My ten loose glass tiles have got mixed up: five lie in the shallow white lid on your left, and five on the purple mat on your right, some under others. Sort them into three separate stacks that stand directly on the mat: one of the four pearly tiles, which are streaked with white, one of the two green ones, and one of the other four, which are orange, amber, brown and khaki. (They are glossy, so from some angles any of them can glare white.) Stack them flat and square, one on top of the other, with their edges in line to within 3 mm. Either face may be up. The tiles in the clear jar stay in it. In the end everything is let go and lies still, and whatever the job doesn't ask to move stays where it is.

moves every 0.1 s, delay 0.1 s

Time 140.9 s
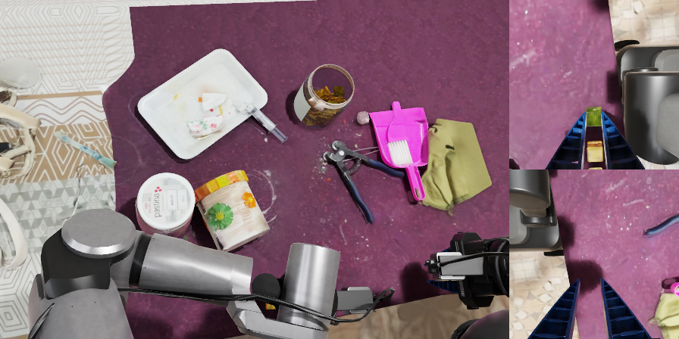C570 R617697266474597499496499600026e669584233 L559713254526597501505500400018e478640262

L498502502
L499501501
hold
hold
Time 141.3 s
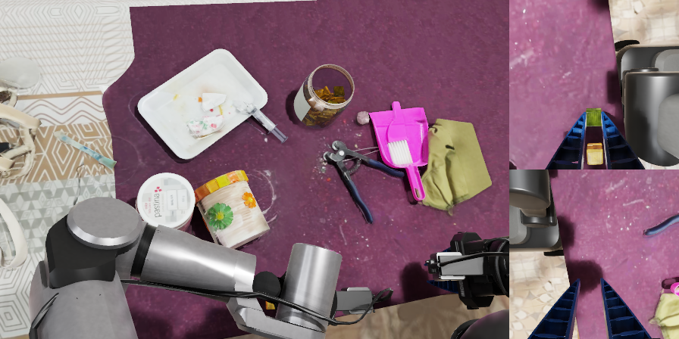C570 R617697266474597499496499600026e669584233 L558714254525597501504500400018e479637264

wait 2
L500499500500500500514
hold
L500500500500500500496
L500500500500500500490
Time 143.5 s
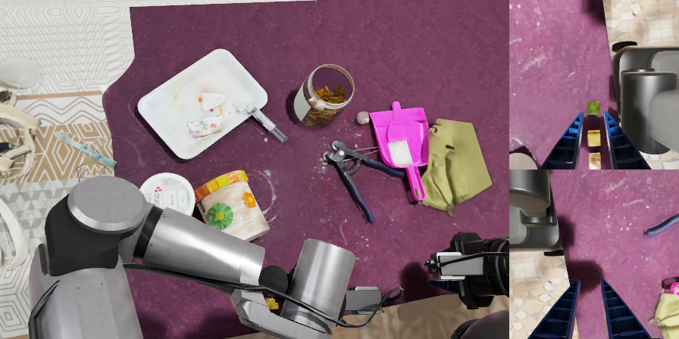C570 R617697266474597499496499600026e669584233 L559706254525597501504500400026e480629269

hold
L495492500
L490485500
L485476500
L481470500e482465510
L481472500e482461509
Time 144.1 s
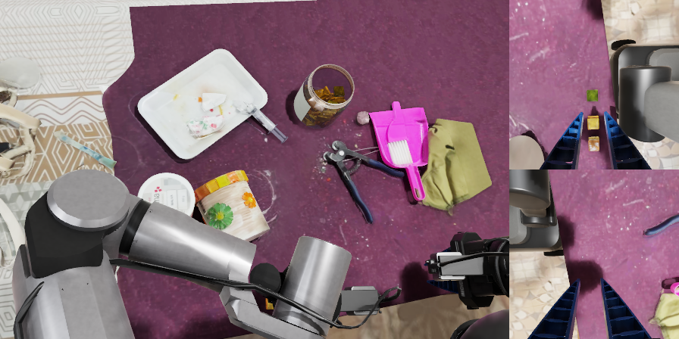C570 R617697266474597499496499600026e669584233 L554698253525597501505499400026e476625270

L481478502
L484490499
L489498500
L494501499e494489500
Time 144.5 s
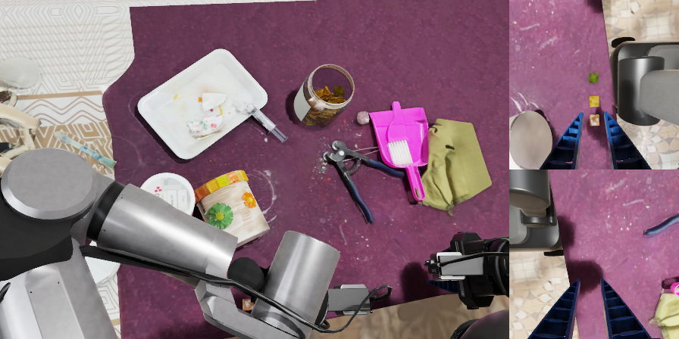C570 R617697266474597499496499600026e669584233 L547691254525597502505501400026e470615272

L497501499e498490502
hold
hold
hold
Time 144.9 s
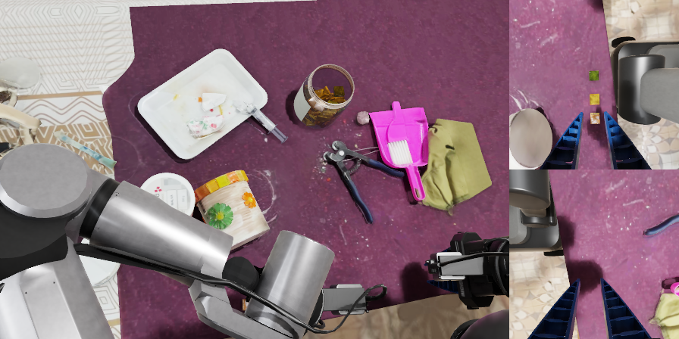C570 R617697266474597499496499600026e669584233 L546692254525597502505500400026e469613272

hold
hold
hold
hold
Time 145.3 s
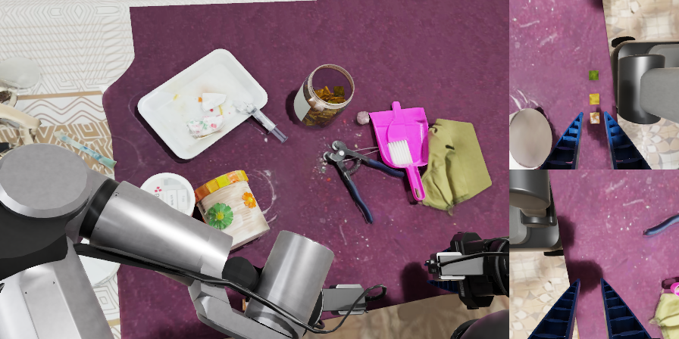C570 R617697266474597499496499600026e669584233 L546692254525597501505500400026e469613272

hold
hold
hold
hold
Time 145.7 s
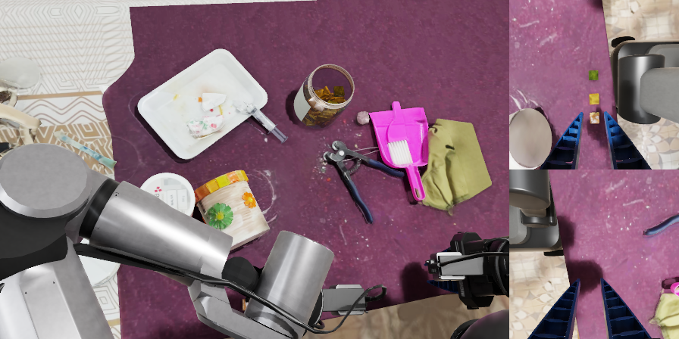C570 R617697266474597499496499600026e669584233 L546692253525597501505500400026e469613272

hold
hold
hold
hold
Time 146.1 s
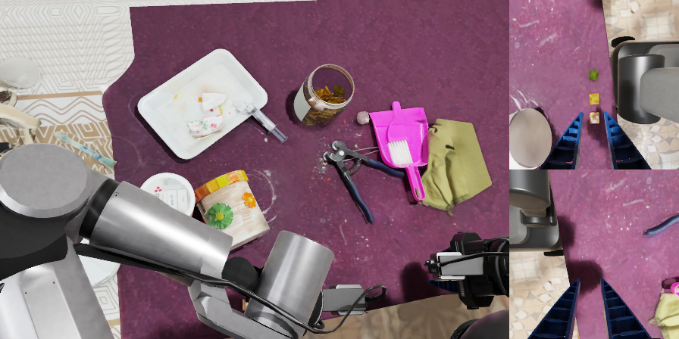C570 R617697266474597499496499600026e669584233 L546692253525597501505500400026e469613272

done
